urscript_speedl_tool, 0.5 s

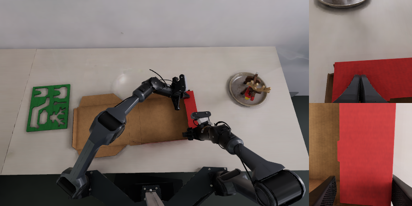R 190 900 210, -19 95 23, 98 17 13, 63. L 160 881 386, 79 62 3, 3 1 -100, 0. Camera 956, 0 93 37, 100 0 0

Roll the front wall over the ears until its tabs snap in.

speedl(in_tool([0.001, 0.001, -0.001, 0.00, 0.00, 0.00]), a=5) # right
rq_move(96) # right
speedl(in_tool([-0.006, 0.004, 0.003, -0.01, 0.01, 0.01]), a=5) # left
rq_move(255) # left
